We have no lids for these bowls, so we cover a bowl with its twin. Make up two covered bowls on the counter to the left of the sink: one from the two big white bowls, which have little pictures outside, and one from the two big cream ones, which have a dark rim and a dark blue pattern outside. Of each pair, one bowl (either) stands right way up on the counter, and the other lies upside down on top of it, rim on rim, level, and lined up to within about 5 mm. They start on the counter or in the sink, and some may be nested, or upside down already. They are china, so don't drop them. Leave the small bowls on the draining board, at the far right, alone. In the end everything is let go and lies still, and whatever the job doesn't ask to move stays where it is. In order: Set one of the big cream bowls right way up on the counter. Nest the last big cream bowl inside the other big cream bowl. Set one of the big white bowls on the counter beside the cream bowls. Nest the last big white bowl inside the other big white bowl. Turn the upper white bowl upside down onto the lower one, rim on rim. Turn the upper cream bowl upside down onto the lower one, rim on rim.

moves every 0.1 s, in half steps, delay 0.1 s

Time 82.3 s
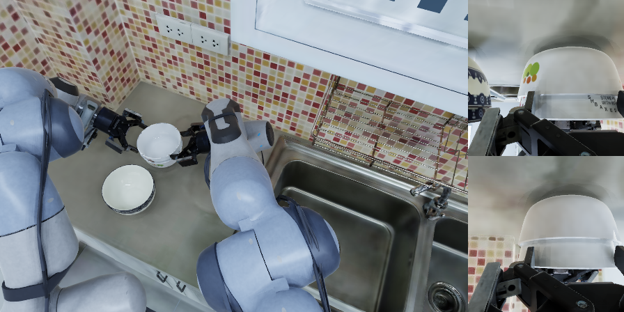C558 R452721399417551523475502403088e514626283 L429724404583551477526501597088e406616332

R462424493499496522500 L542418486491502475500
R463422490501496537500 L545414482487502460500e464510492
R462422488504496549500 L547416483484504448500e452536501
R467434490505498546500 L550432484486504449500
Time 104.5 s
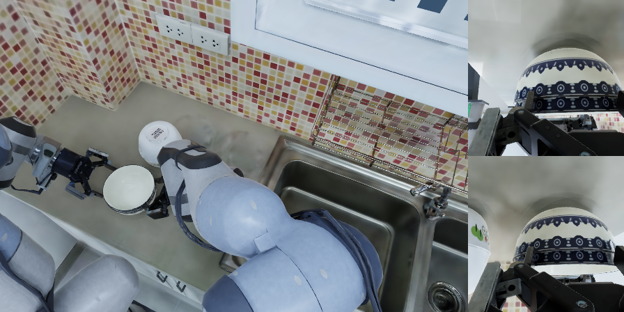C558 R437722355424562520474500403088e519601268 L410722363579558480525498597088e396594305

R430446509503494516500 L546454480491506495500
R429430507504494520500 L546438480491506491500e506478469
R430418505507494536500 L547428477486506473500e482498479
R428414501511494550500 L546426475482506460500
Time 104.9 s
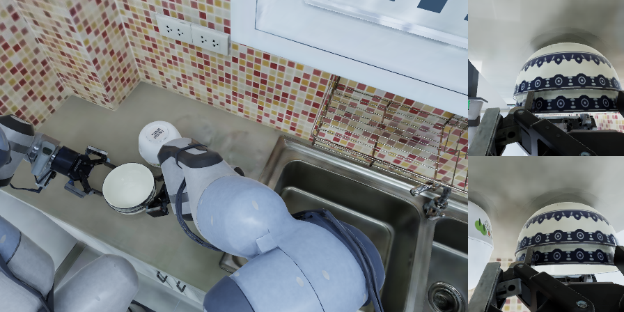C558 R437719357423560522473500404088e520600267 L410719364580556481524498597088e395594305

R430422496514492562500 L544436472479508448500
R437428497515492563500 L550452474479510442500
R444440501513494553500 L553472481482510449500
R447450508511494539500 L552484488484508459500e440556513
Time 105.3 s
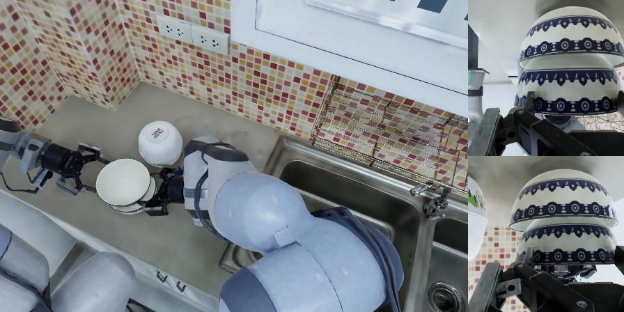C558 R435711355411540523474499403088e524600268 L410710362589539478525499597088e389598304

R445464509507496525500 L549488492489508474500e460536504
R442470508506496519500 L543484490491506484500
R438472503503496516500 L537480486491506491500
R437476501502494514500 L537480484491508495500
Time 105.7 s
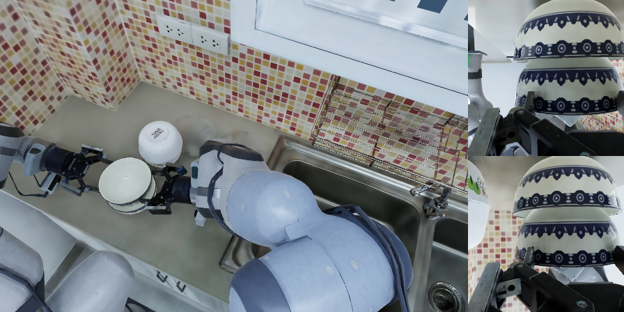C558 R436709356408531525474500403088e527600270 L411710363594527477524498597088e382605306

R439480501501494513500 L538480483492508497500
R442480502501494513500 L538482483492508497500
R441482500501494513500 L538482483492508497500
R441482500501494513500 L538482483492508497500
R441482500501494513500 L538482483492508497500
R441480500496496515500 L538480481486508498500
R441480500488496518500 L537478479477508497500
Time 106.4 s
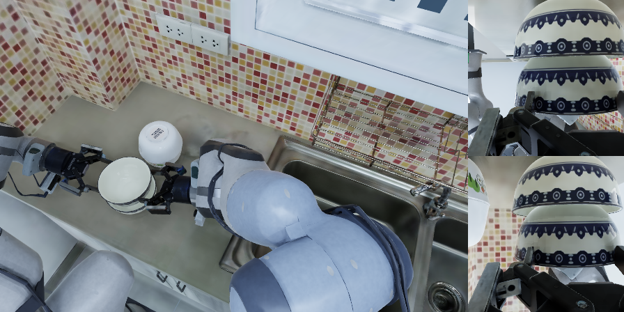C558 R436708357408530525474500403088e527600270 L411710363594526477524498597088e382605306

R442476502466496528500 L534472474454510499500
R444476501445498535500 L532468468435510500500
R444478503433500541500 L531466467419510501500
R448480506425500542500 L531468467411512502500
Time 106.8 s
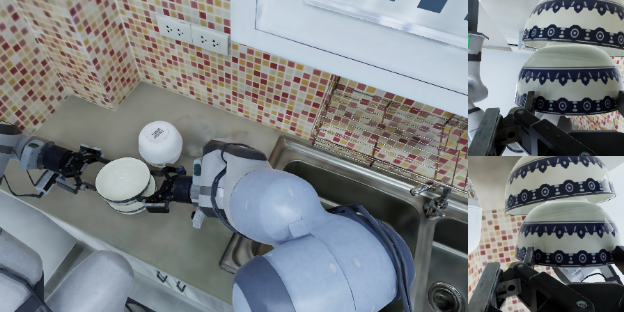C558 R435706356406525522473482405088e528601271 L411706362594522473523517596088e381606306

R449484509422502541500 L529470467408510504500
R451486513419502540500 L529470467408510504500
R452488515418504538500 L529468467408508504500
R453490517420504537500 L530462469409506503500
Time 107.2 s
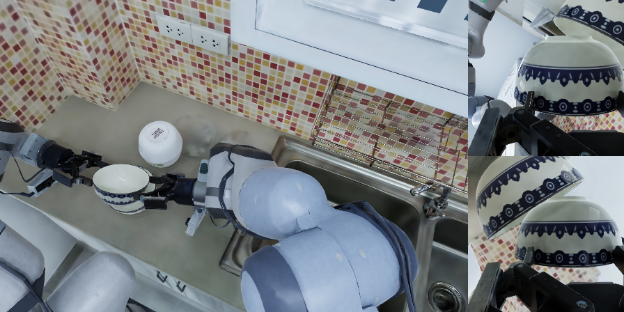C558 R434705353403516518476443421088e531603273 L410704360593513467520557580088e380610310

R453492517419506536500 L534460472409504503500
R453496518417506535500 L535458476409504503500
R455498518416508533500 L538458477410504505500
R454500516416508533500 L541456480410504505500
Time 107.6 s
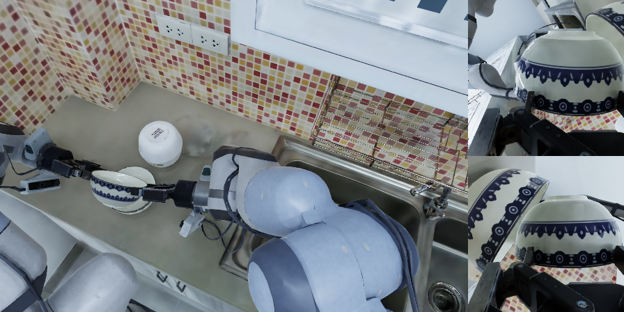C558 R432703351402508516485411456088e533605276 L409702360594504467512589544088e380614313

R454502514415510531500 L542456481411502506500
R453502512414510529500 L545454482411502506500
R451504508412510528500 L548452481411502506500
R452504506411510526500 L551450482411502506500
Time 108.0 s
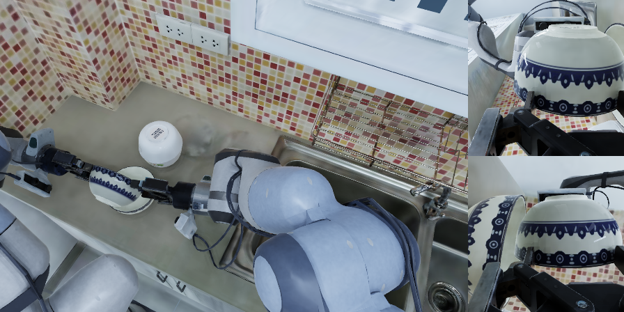C558 R431702351402503519496400496088e535606277 L409702361596500472501600504088e381615315

R452506501412508524500 L554452483412502508500
R452510499411508522500 L558452483410502509500
R449512498410506520500 L562456486411500511500
R450514496410504518500 L562456488412500513500
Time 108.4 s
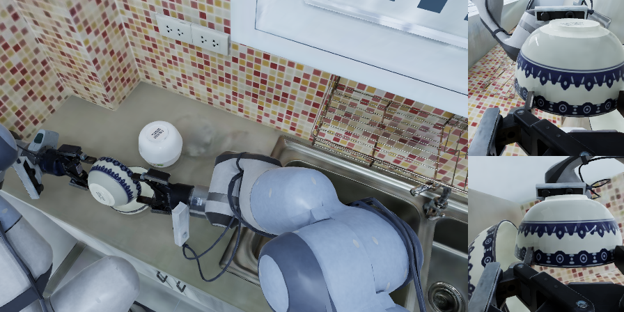C558 R430700352403500523509408537088e536606277 L408702363597500475491592463088e383615317

R449518494411502515500 L565460489412500515500
R448520492411502515500 L568462490412498515500
R448524490410500514500 L569466493413498516500
R444526487410498514500 L571470497414496518500
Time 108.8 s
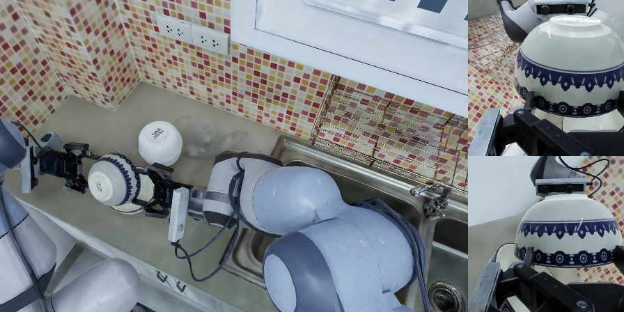C558 R430700353403502526518433572088e537606277 L408704363597502476481567428088e386615319

R442528486410496514500 L571476502413496521500
R439528485410494514500 L570480506414496523500
R436528484416490513500 L569486509420496522500
R433528482421488515500 L568492511425498522500
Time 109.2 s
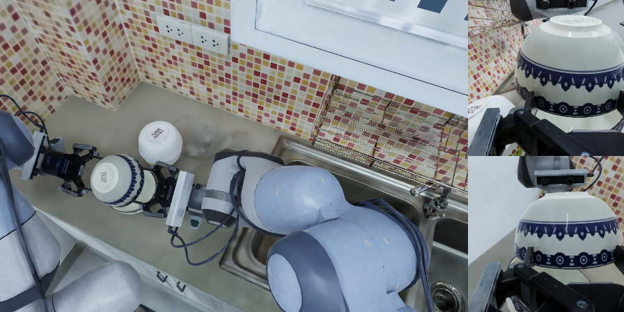C558 R431702355404506528524466591088e538606277 L409706363597505475475534409088e388614321

R429532479440486513500 L567496512440496518500
R426536476453486512500 L565502513454496514500
R423536473472484510500 L562504512470496507500
R421536469484484507500 L561508510481496502500
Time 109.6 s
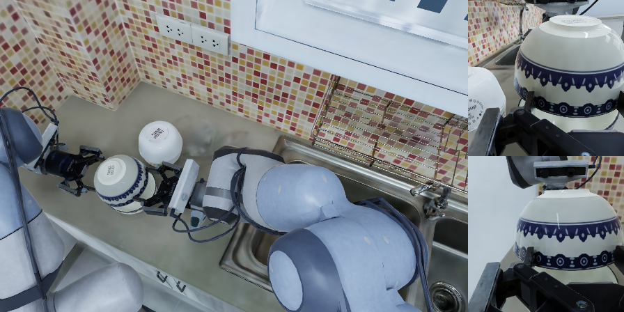C558 R433705357404510527527495596088e539607278 L410709363596509474473506404088e391614323

R420528467490484507500 L561504510488496497500
R422522467493484505500 L562498507490496493500
R422514467494484507500 L563490509490498493500
R421508469496484506500 L563484509492498492500
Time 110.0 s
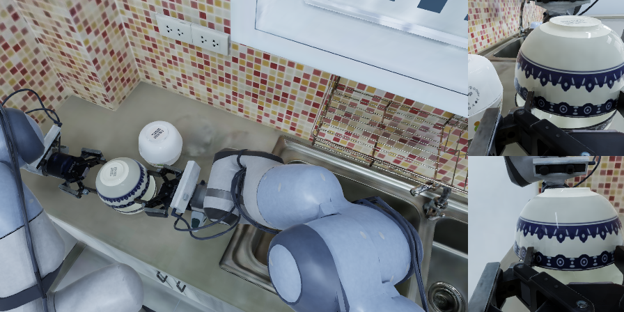C558 R433709357404510527527499596088e539610280 L410712363596510474474502404088e391615324

R421504469496484506500 L562482512492498492500
R421504469496484506500 L562480512492498492500
R421504469496484506500 L562480512492498492500
R421504469496484506500 L562480512492498492500
R421504469496484506500 L562480512492498492500
R421504469496484506500 L562480512492498492500
R421508469496484506500 L562480512492498492500
R423512469496484506500 L564478511492498492500
R424518470494484507500 L565480513490498493500
R426526471494484507500 L567482514490498493500
R429528472492484508500 L570486515490498493500
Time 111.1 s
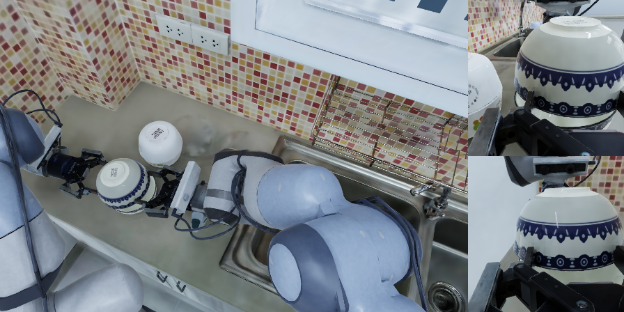C558 R433709357404510526526499596088e539611280 L410712363596510474474502404088e391616324

R430530474492484508500 L573490516490498493500
R431526473492484508500 L573496516489498494500
R430522474492484508500 L573498518489498494500
R430516474492484508500 L573500518489496494500
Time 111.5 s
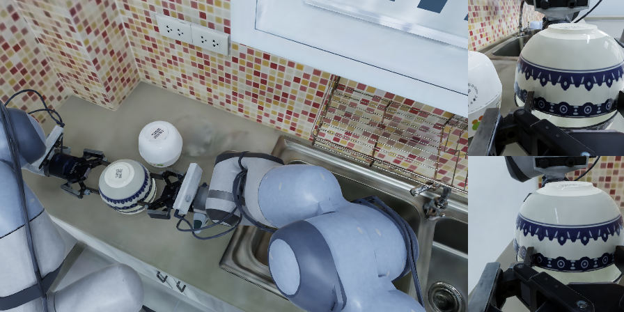C558 R434713357404511526526501596088e540613282 L411713363596510473473500404088e391616324

R428512475493484510500 L572502519490496493500
R428506475495486509500 L569500518490496493500
R425502474495486509500 L567498518491496495500
R423496475496486511500 L565496517493496494500
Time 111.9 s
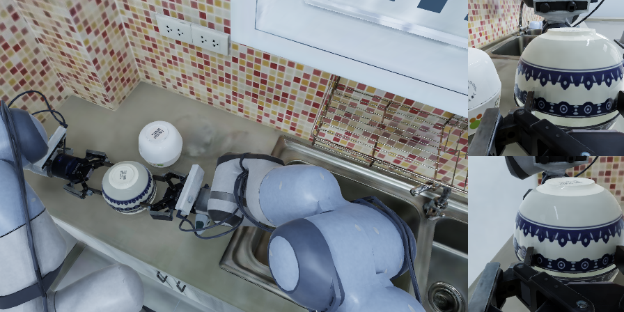C558 R435716357404512526526502596088e540614283 L412714363596510473473499404088e392617325

R423492475498484510500 L565494517493496494500
R421492476498484510500 L565494517493496494500
R423490475498484510500 L565494517493496494500
R423490475498484510500 L565494517493496494500
R423490473498486510500 L565494517493496494500
R423490473498486510500 L565494517493496494500
R423490473498486510500 L565494517493496494500
R423488473498486510500 L565496517493496494500
R423488473498486510500 L565498517493496494500
R423488475498486510500 L563502518495496493500
R421488476500486509500 L563504518495496493500
R421492476500486509500 L563508518497496493500
R421494476500486509500 L563510518498496495500
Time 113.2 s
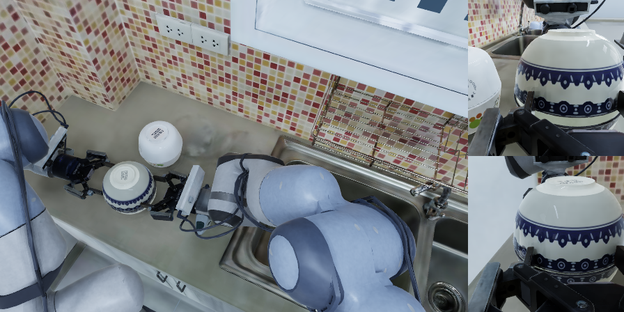C558 R435717357404512526526502596088e540615283 L412715363596509473473498404088e392617325

R421498476500486509500 L563512518498498495500
R420500476500486509500 L563514518498498495500
R420502476501484508500 L561516519498498495500
R421504476501484508500 L563518518498498495500
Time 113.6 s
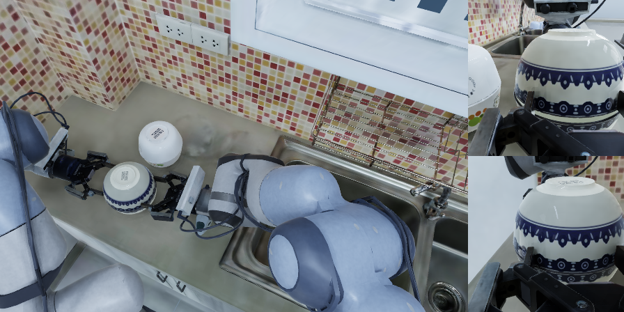C558 R435718357404512526526503596088e540615284 L412716363596509473474498404088e391618325

R421508474500486509500 L563518518
R423510473499486507500 L561518519
R430512476499488507500 L556516517498498496500
R441516480498488505500 L548516514499496498500
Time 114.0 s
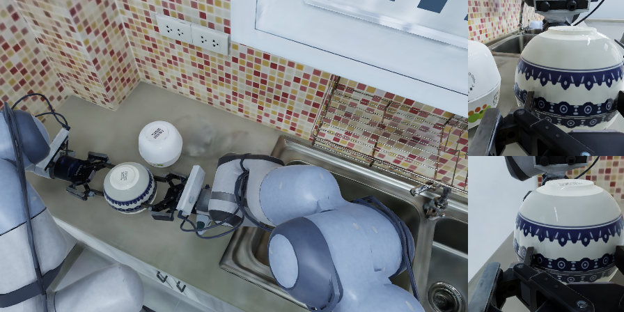C558 R435718357404512526526502596088e540616284 L412717364596509473473498404088e391619326

R452520484499490503500 L538516512500496500500
R463524486501492502500 L530518509503496501500
R475526489502494499500 L519518505
R486530493502496499500 L512520501506496504500
R497522493502498499500 L501514502506496504500
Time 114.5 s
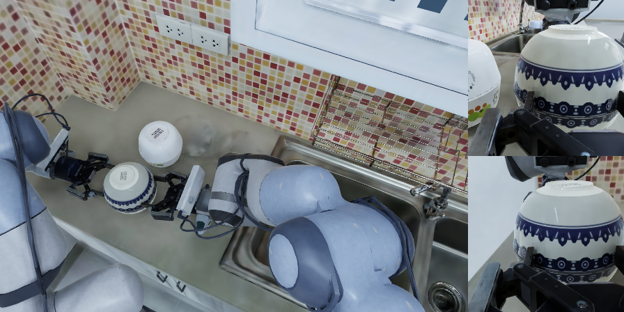C558 R435718357404512526526501597088e540616284 L412718364596509473473498404088e391619326

R508514494 L492508501504496505500
R516506493 L484502503504496505500
R524496490 L477496503504496505500
R525500491 L477500503504498505500
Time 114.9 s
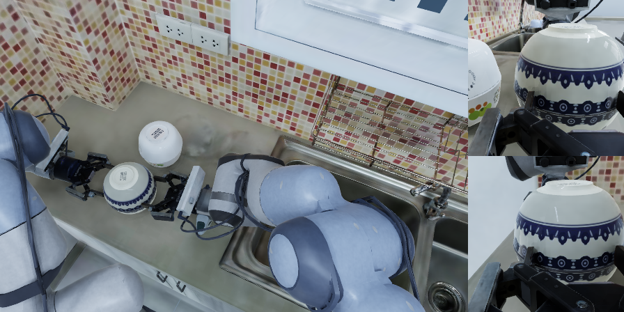C558 R435718357404512526526501597088e540616284 L411718364596510474474499404088e391619326

R522504490 L482504504
R517508488 L485508500
R511512486 L488512499
R508512488 L489514496
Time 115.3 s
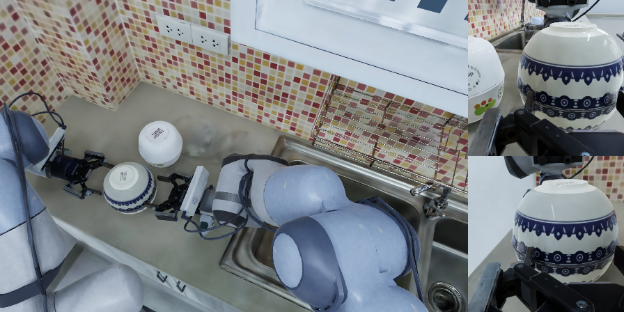C558 R438718357404512527527501596088e541615283 L410718365596512474474499403088e390619326

R507512490 L491514495
R506510493 L491512495
R506508493 L491508495
R506508493 L492506497
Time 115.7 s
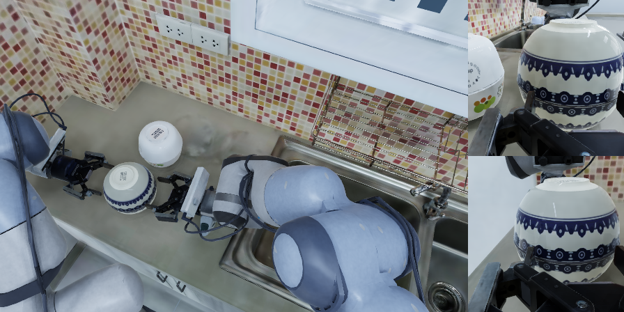C558 R438719357404512527527501596088e542615283 L409719365596511474474499403088e390620326

R506508493 L492504497
R506508493 L494504496
R503508497 L494504496
R499506498 L496504495
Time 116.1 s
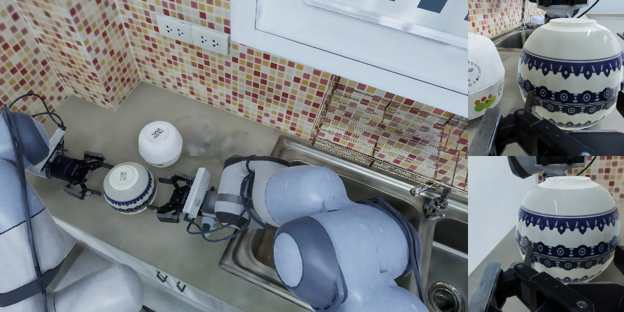C558 R439719356404512525526501597088e542615283 L409719365596512475475500403088e390620326

R497504499 L498504496
R496502500 L501504497
R496502500 L503504497
R496504502 L503504497
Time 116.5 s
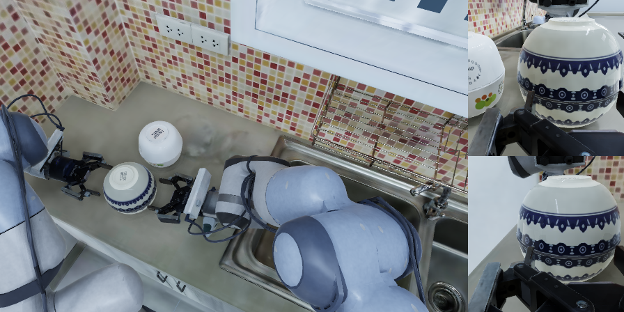C558 R439719356404512525525501597088e542615283 L408719365596512476475500403088e389620326

R496504502 L502502495
R496502502 L500500496
R496500502 L500500496
R497500503
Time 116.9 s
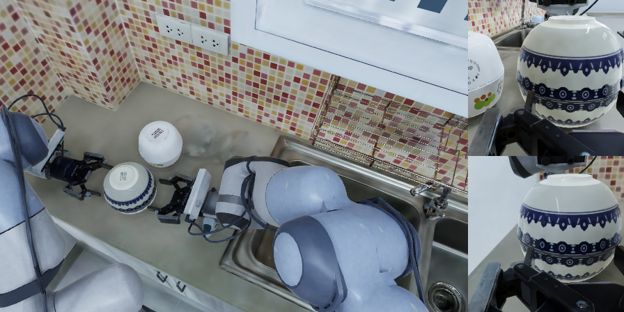C558 R439720356404512525525501597088e542615284 L408720365596512475475500403088e389621326

R497500503
R497500503
R498500505
R498500505
R500500504
R500500504
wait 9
R503494501 L497492499
R506488499 L494486501
R520464496499502498500 L478460505
R535438489 L465434509
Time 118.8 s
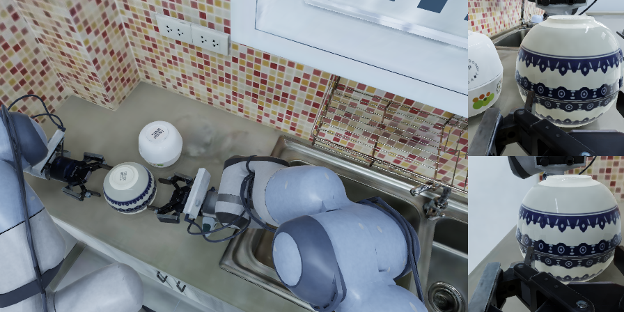C558 R439719356404512525525501597088e542615283 L408720364596512475475500403088e389620325

R553410481 L448408516
R570392469 L437390521
R571394458 L436398524
R568404450 L442412521
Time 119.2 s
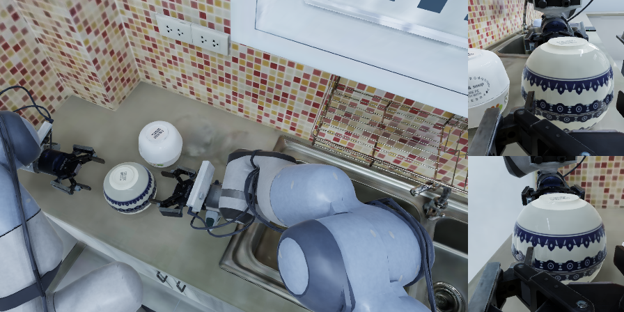C558 R444709358404512526527500596088e543608279 L401707367596512476476502403088e388616322

R553432451 L459442516494502501500
R536456453 L474464511493502499500
R523476459 L485482506493502499500
R516486467 L492488506493502499500
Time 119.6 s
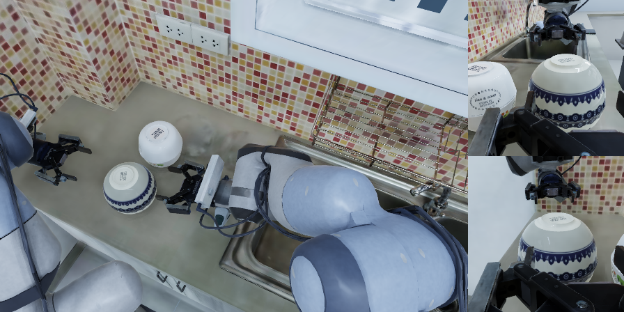C558 R449701356404513526527500596088e545600273 L397701368596513476476502403088e387614320

R514488472 L492490506495502498500
R514486476 L492490506495502498500
R513486479 L492490506495502498500
R511488486 L492490506495502498500
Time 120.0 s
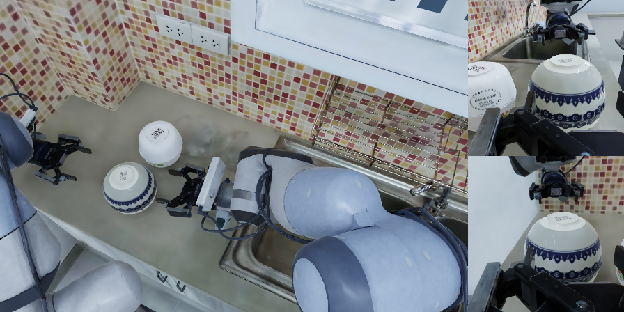C558 R450701353404512526526501597088e546599272 L397701368596513476476502403088e387614320

R505490491 L492492506
R500494496 L493498505
L495502504
R496502502 L500506504
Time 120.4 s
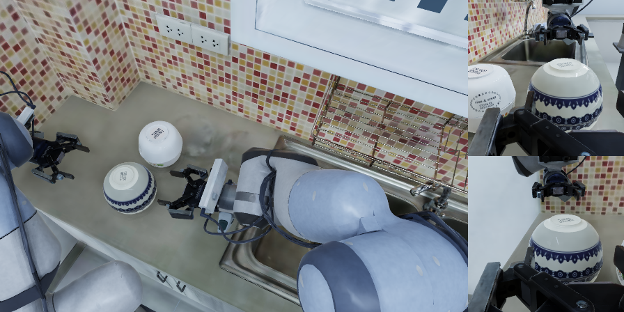C558 R451699351404512526526501597088e546597270 L396699368596512476475500403088e387615321

R498504505 L502506504
R498506505 L503504503
R498504505 L503500503
R498504505 L503496503
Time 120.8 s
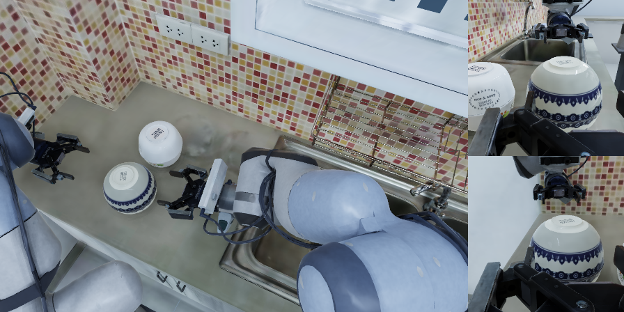C558 R451699351404512526526501597088e546597269 L396700369596512475475499403088e387616321

R498504505 L503496503
R498504505 L503496501
R498504505 L503496501
R498504505 L503496501
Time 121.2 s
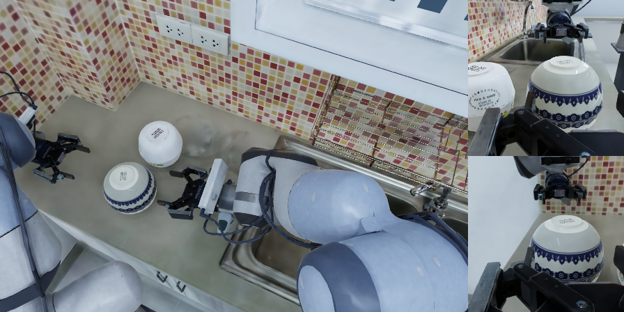C558 R451699351404512526526501597088e546597269 L396700369596512475475499403088e387616322

R498504505 L503496501
R498504505 L503496501
R498504505 L503496501
R498504505 L503496501
R498502505 L502496499
R498502505
R498500505
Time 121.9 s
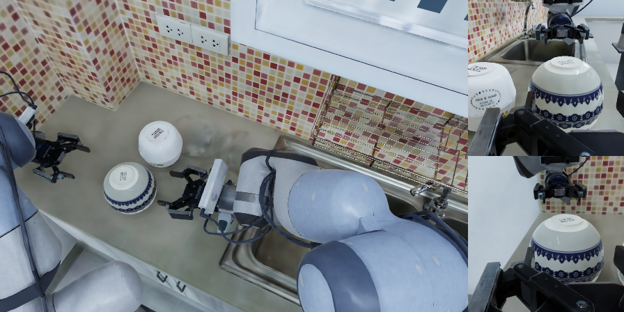C558 R451700351404512526526501597088e546598270 L396700369596512475475500403088e387616322

hold
hold
hold
hold
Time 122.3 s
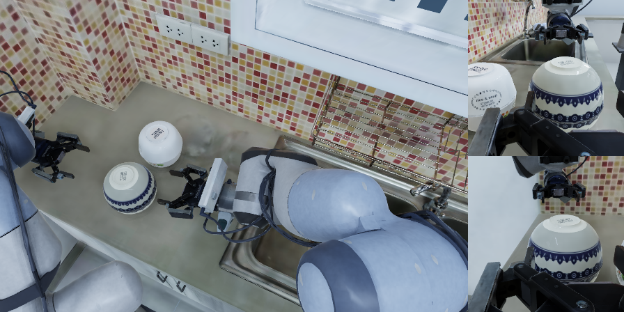C558 R451700352404512526526501597088e546598270 L396700369596512475475500403088e387616321

hold
hold
hold
hold
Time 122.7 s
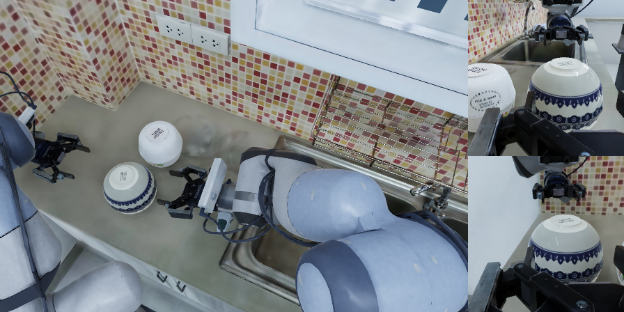C558 R451700352404512526526501597088e546598270 L396699369596512475475499403088e387616321

hold
hold
hold
hold
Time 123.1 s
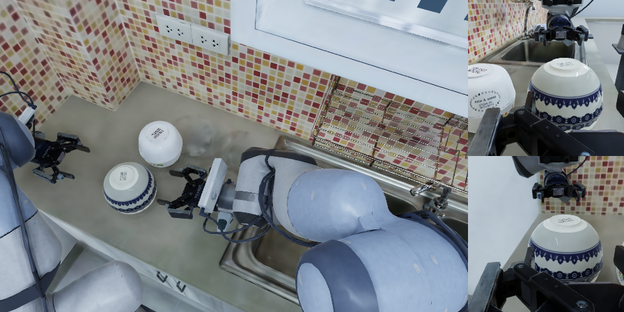C558 R451700352404512526526501597088e546598270 L396699369596512475475499403088e387616321

hold
hold
hold
hold
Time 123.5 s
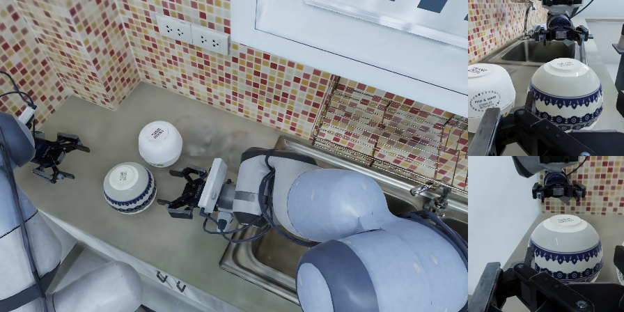C558 R451700352404512526526501597088e546598270 L396699369596512475475499403088e387616321

hold
hold
hold
hold
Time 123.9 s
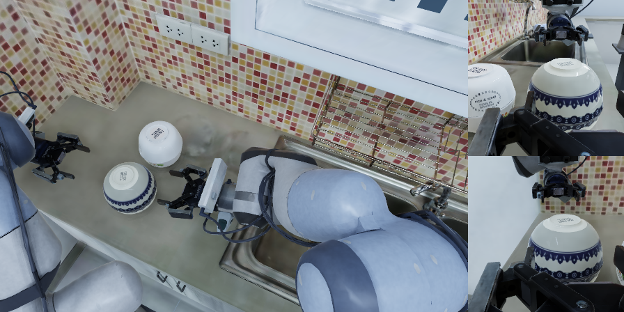C558 R451700352404512526526501597088e546598270 L396699369596512475475500403088e387616321

done
